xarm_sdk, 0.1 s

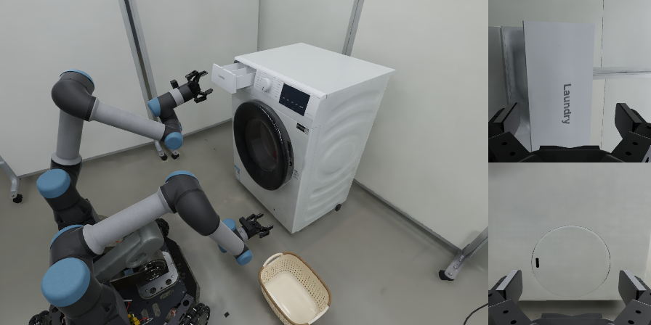R 837 -173 110, 100 0 1, 0 -100 0, 85. L 753 237 789, 98 1 21, -21 0 98, 84. Camera 233 -835 1245, 44 64 -63, 83 -56 0
right.set_servo_cartesian([837.1, -172.7, 109.7, 16.1, -89.6, 163.8])
right.set_gripper_position(846)
left.set_servo_cartesian([753.4, 236.6, 788.8, 77.9, 0.0, 90.5])
left.set_gripper_position(839)

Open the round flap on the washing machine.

right.set_servo_cartesian([869.5, -165.0, 99.7, -46.7, -89.8, 224.1])
right.set_gripper_position(848)
left.set_servo_cartesian([727.2, 275.4, 801.9, 77.9, 0.0, 93.2])
left.set_gripper_position(840)
